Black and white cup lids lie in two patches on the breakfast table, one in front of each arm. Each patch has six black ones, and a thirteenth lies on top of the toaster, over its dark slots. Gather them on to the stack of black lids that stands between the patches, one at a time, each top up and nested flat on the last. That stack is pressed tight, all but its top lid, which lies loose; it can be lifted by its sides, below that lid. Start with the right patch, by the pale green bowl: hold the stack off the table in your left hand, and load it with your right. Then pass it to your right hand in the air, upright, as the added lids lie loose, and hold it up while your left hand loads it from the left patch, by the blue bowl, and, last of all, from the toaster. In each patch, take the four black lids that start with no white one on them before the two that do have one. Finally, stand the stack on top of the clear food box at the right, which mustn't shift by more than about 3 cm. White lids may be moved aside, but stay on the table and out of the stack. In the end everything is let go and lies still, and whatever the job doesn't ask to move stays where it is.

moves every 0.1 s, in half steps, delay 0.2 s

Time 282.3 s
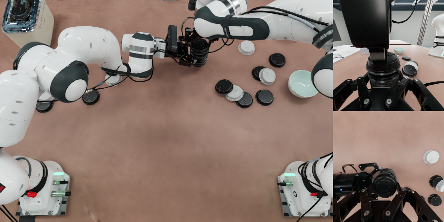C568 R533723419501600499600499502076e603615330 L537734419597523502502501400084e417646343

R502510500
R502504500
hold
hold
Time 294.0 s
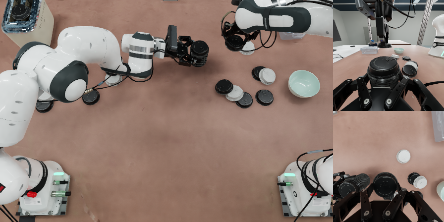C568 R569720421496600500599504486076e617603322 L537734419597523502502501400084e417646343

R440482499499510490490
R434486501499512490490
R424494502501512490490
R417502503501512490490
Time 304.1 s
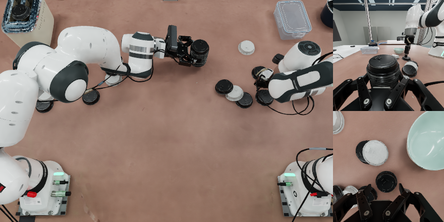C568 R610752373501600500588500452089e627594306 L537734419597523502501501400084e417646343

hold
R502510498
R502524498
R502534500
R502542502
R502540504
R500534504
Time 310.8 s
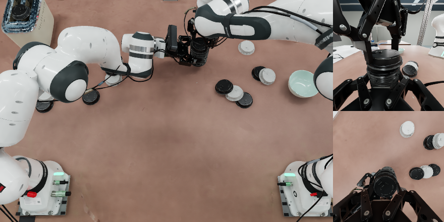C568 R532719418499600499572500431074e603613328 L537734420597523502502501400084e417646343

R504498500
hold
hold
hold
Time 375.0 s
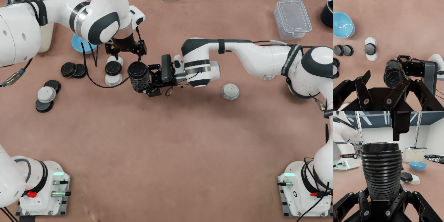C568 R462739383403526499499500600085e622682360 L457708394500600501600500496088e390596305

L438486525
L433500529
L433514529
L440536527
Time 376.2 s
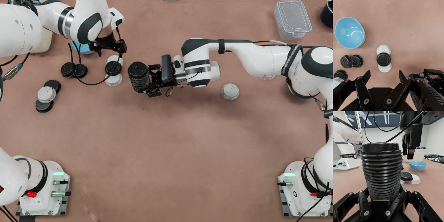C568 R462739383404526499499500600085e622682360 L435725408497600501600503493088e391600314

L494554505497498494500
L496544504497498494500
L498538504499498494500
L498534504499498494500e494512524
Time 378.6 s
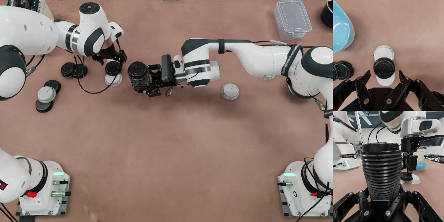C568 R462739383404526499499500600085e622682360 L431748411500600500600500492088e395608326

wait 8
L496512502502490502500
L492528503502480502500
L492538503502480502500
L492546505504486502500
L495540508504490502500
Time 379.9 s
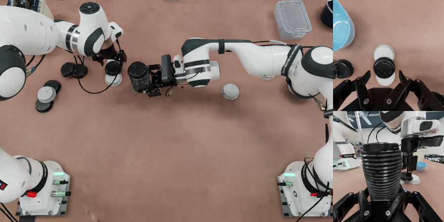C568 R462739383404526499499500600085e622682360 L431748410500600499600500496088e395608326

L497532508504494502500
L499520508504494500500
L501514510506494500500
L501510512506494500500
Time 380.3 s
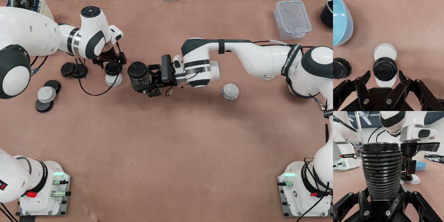C568 R462739383404526499499500600085e622682360 L430752410500600498600500498088e396610328

L499510510506494500500
L499510508
L498510504
L498506500502500502460
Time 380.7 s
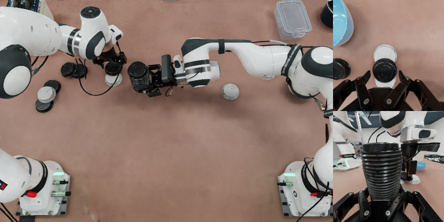C568 R462739383404526499499500600085e622682360 L430753411500600499600500500088e397610328

L500500498500500502460
L500498498500500502460
L498498500500500500460
L498476500500502500460
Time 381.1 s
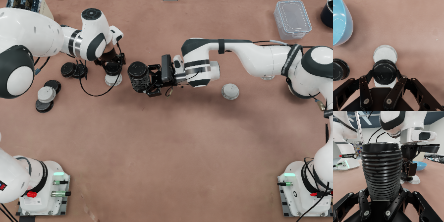C568 R462739383404526499499500600085e622682360 L430754411500600500600500501077e398611328

L496456500500502500460
L502420496
L505384490498506500490
L514354477498510502490
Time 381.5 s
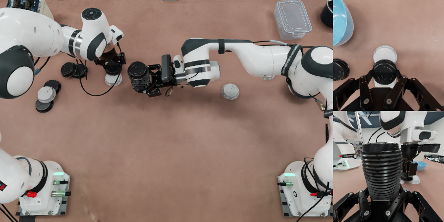C568 R462739383404526499499500600085e622682360 L431753412500600501600500502077e397610327

L521336466498512502490
L528332456498514502490
L530336448498514504490
L533348447498514504490
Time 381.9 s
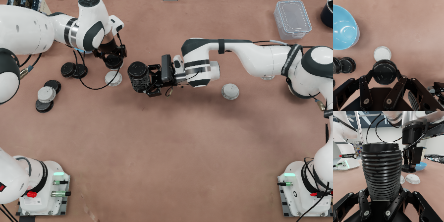C568 R462739383404526499499500600085e622682360 L435736411501600501600499498077e394604320

L532356448500512506490
L534378449500512506490
L536396449500510506490
L540424449500510506490
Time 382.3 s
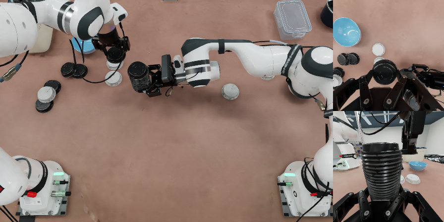C568 R462739383404526499499500600085e622682360 L442718405502600500600498493077e390598311

L542444447500510506490
L549466444500510506490
L551480442500510506490
L547488446500508506490
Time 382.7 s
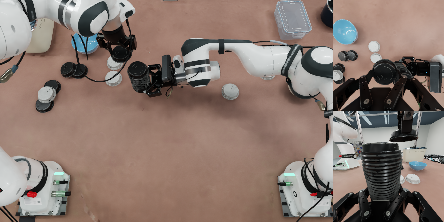C568 R462739383404526499499500600085e622682360 L452706397502600500599498489077e388595305

L538494453501506506490
L525498462501504506490
L517502469501504506490
L510504477501504506490
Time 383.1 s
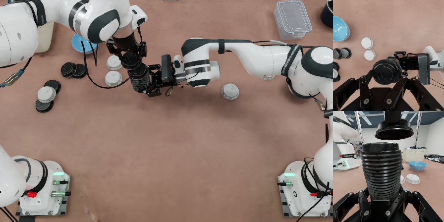C568 R462739383404526499499500600085e622682360 L461705390503600499599497486077e389595303

L506506480501504506490
L503506486501504506490
L503506488501502506490
L503506490503502506490
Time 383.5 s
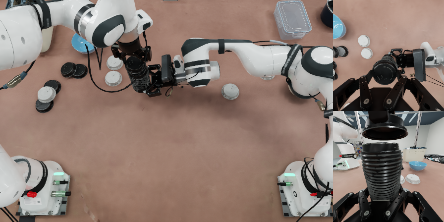C568 R462739383404526499499500600085e622682360 L465706386502600499599498485077e390595303

L503506490504502504490
L503504492504504504490
L500502496504504504490
L496500498504502504490
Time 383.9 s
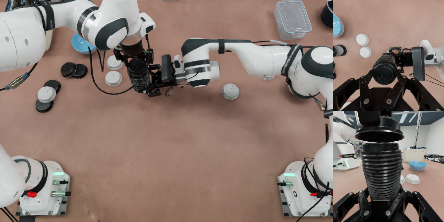C568 R462739383404526499499500600085e622682360 L467707384502600498599498485077e391596303

L494498501504502504490
L492498501504502504490
L492498503504502504490
L492498503504502504490
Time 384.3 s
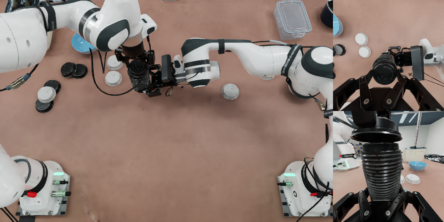C568 R462739383404526499499500600085e622682360 L468708383502600498599498485077e392596303

L492498501
L494498501
L494498501
L494498501
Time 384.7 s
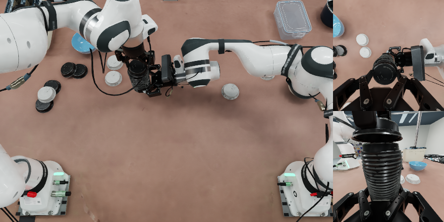C568 R462739383404526499499500600085e622682360 L468708383500600499599500484077e392596303

L494498500
L496498498
L498498498
L498498496
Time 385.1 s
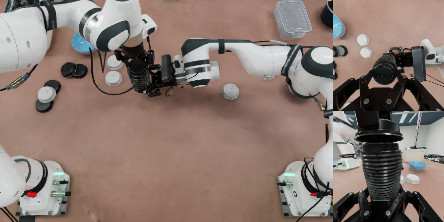C568 R462739383404526499499500600085e622682360 L467708384500600500599500484077e391596303

L498498496
L498498496
L498498498
L498496498
L498496498
L498496498
L498506500
L498516500
L498524502
L500530504
L501526506
L503520508
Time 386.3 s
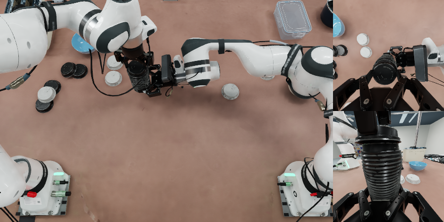C568 R462739383404526499499500600085e622682360 L466709383499600499599501484076e391596303

L505514510
L507510511
L507510511
L505510510
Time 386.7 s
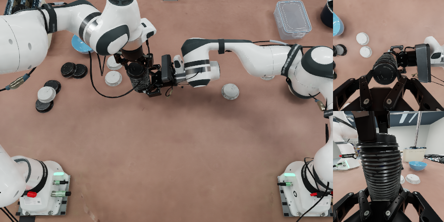C568 R462739383404526499499500600085e622682360 L466711383499600499599501484076e391596303

L505510508
L503508506
L504504504500502500514
L504498504500502500512
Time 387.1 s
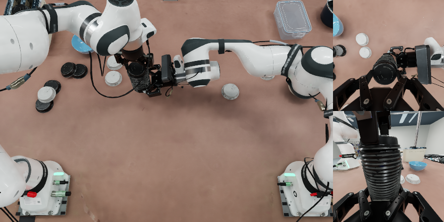C568 R462739383404526499499500600085e622682360 L466712383500600500599500484076e392596304

L502476504500502500512
L502458504500502500507
L494450503500506500500
L482448501500508500500
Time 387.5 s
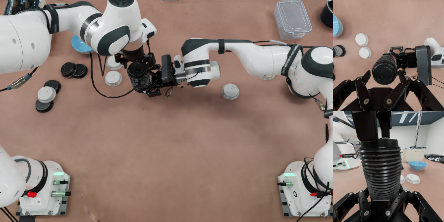C568 R462740383404526499499500600085e622682360 L467712384500600500599500484088e392596304

L462454501500514500500
L444460501500518500500
L419470505500526498500
L401478506500530496500
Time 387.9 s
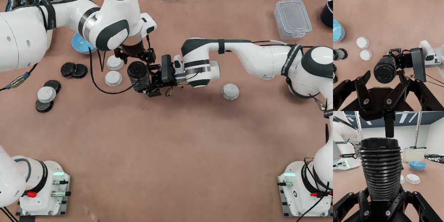C568 R462740383404526499499500600085e622682360 L467707386501600501598499480088e391596303

L392486501500532496500
L390490499502534494500
L396492497503534492500
L406494494503532490500
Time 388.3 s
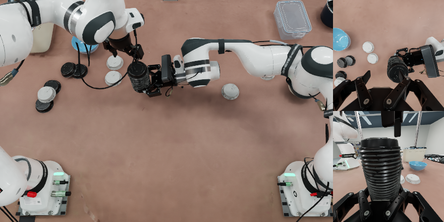C568 R462740383404526499499500600085e622682360 L454706392501600502594499465088e387594302

L408500494503532490500
L412508495503534488500
L422510492501530488500
L422518492501530488500
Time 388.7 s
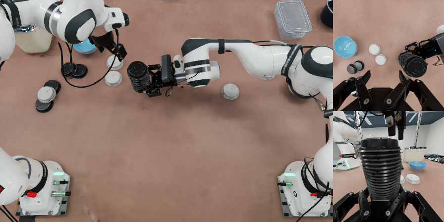C568 R462740383404526499499500600085e622682360 L440706396503600503586499449088e381593299

L424524494501532488500
L430526492501530488500
L430532494503530486500
L432538494503530486500
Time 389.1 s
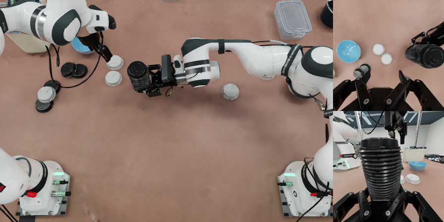C568 R462740383404526499499500600085e622682360 L427711399506600503576498435088e378592299

L434542497503532486500
L432546498503532488500
L432552502503532490500
L433554507501532490500
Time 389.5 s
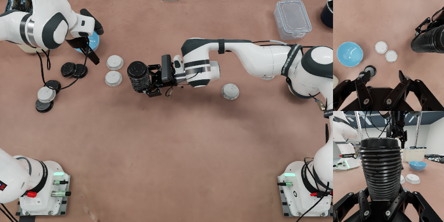C568 R462740383404526499499500600085e622682360 L416717401511599504564496423088e377592300

L433558509501532490500
L433560512503534490500
L435560515503532490500
L433560514503532490500
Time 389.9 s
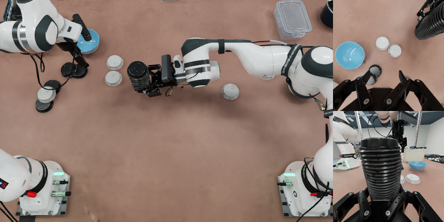C568 R462740383404526499499500600085e622682360 L404724403515599503549495413088e376593303

L433560514503532490500
L434556519503532492500
L434556525503532492500
L435554529505532492500
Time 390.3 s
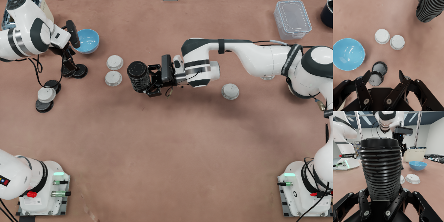C568 R462740383404526499499500600085e622682360 L393733404518598501532495405088e377596310

L439552529505530490500
L458540523503522492500
L468534519501518492500
L478528518501514492500
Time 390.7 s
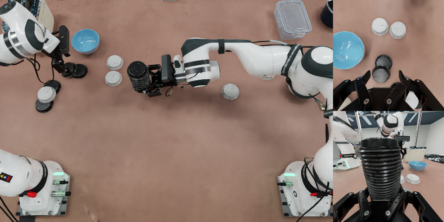C568 R462740383404526499499500600085e622682360 L381741407521598499515496401088e377599318

L485522515501512492500
L487520511501510492500
L491516509499508492500
L497512508499506492500
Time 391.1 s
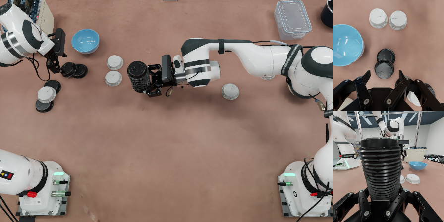C568 R462739383404526499499500600085e622682360 L376746409521598499508497400088e376602323

L499510508499504492500
L501510506499504492500
L501508506499504490500
L502508504499504490500
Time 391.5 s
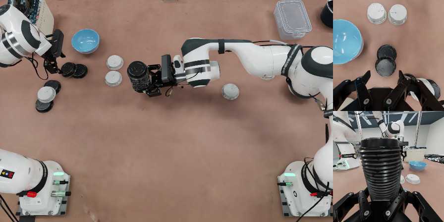C568 R462739383404526499499500600085e622682360 L372748411521598498503498400088e376603326

L506504502499502492500
L510502503499500492500
L516498501499500492500
L516498501499500492500
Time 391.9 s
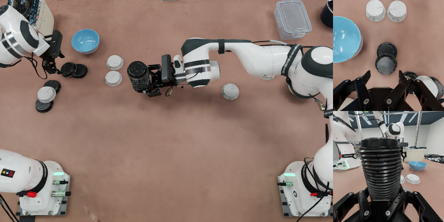C568 R462739383404526499499500600085e622682360 L370750411521598498500498400088e375604327

L516496499499500492500
L514496499499498492500
L512498501499498494500
L506498500
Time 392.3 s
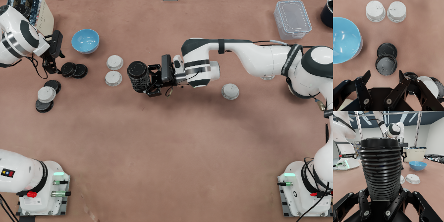C568 R462739383404526499499500600085e622682360 L370750411522598498500498400088e375605327

hold
hold
hold
hold
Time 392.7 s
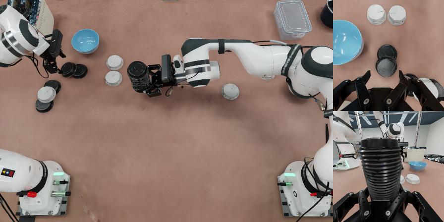C568 R462739383404526499499500600085e622682360 L372750411525597497501497400088e375605328

hold
L508516497499500490500
L514530495498502478500
L514538495497502482500
L506542499499502490500
L504530502
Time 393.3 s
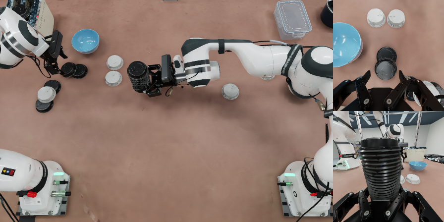C568 R462739383404526499499500600085e622682360 L374751411531595497500497400088e374606329

L508518503
L504506504
hold
L496498504
